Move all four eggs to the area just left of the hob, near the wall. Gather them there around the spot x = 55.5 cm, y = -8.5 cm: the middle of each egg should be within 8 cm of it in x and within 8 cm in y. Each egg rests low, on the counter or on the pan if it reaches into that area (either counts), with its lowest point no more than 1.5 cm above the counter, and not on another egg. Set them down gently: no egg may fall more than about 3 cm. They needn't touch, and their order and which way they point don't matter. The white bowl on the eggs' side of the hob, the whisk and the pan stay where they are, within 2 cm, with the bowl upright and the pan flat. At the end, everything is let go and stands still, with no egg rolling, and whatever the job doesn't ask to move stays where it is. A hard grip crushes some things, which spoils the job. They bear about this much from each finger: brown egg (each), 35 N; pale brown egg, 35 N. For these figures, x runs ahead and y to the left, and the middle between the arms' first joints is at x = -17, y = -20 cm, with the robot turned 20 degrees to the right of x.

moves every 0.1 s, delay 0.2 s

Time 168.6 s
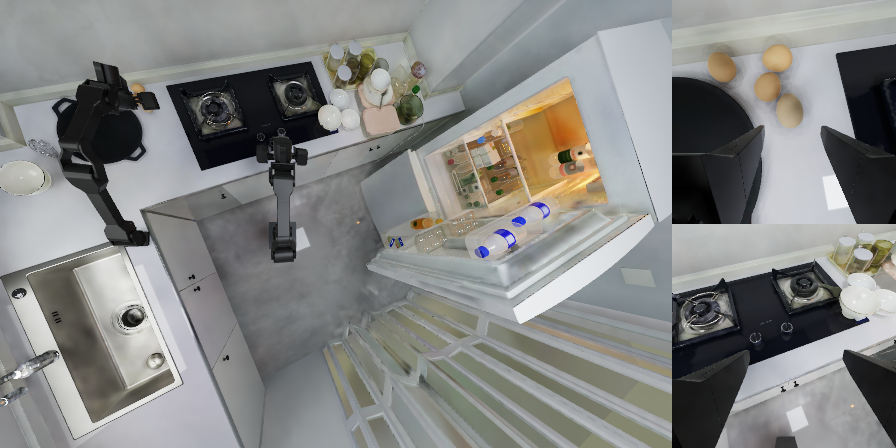C575 R498711345499566575600499503086 L351755392489587548597500523052

L502483492
L501491497
L500496499
L500497501
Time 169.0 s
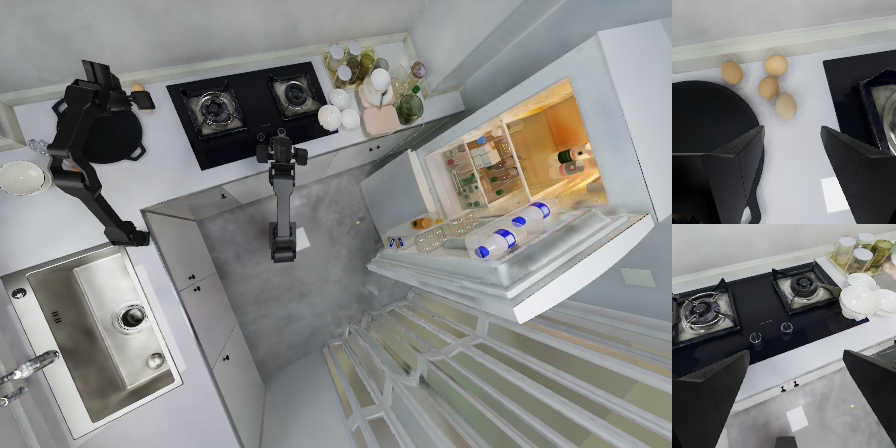C575 R498711345499566575600499503086 L352746388490586550598499521052

L501497501
L500497501
L500496500
L500498500
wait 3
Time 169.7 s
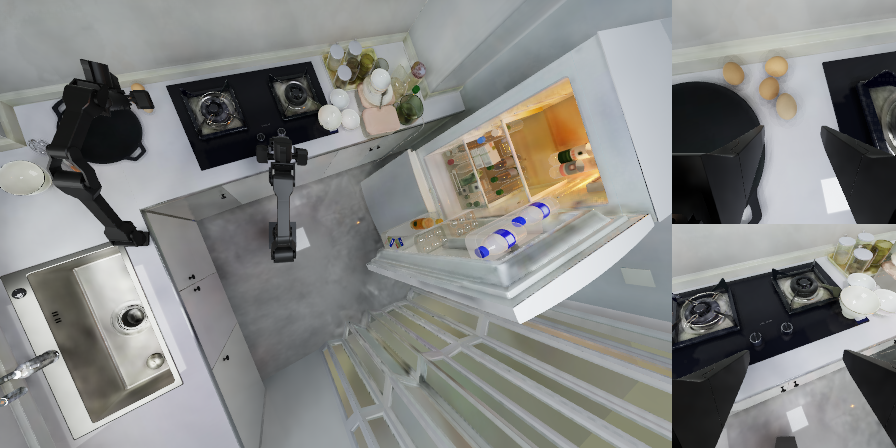C575 R498711345499566575600499503086 L352745388490585551598499522052

hold
hold
hold
hold
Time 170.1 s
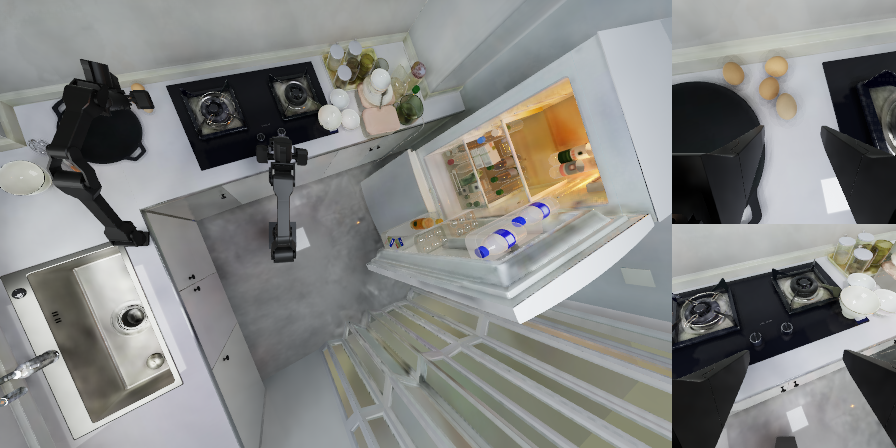C575 R498711345499566575600499503086 L352745388490585551598499522052

hold
hold
hold
hold
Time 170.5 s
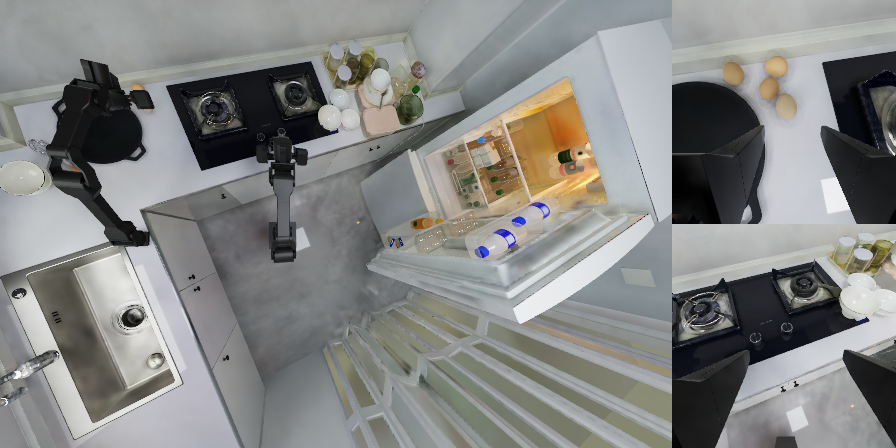C575 R498711345499566575600499503086 L352745388490585551598499522052

hold
hold
hold
hold
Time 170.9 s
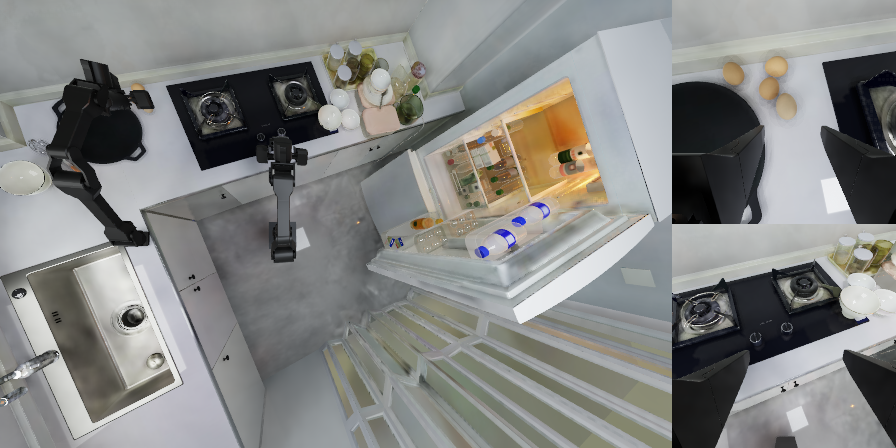C575 R498711345499566575600499503086 L352745388490585551598499522052

done
